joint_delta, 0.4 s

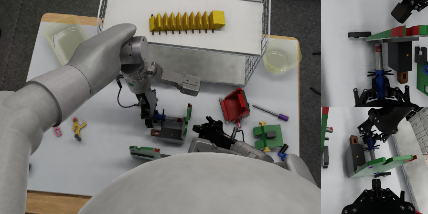R joints -11 15 -18 -85 -40 -12 33, 368 -34 60, 49 66 -57, 84 -17 52, 0. L joints -56 13 92 -41 -15 19 -65, 399 85 32, -26 -25 -93, -96 3 27, 16. Camera 96 34 1021, 32 4 -95, 11 -99 0

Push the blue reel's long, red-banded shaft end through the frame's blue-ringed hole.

R523489487532486494488500 L499501501499499500501484
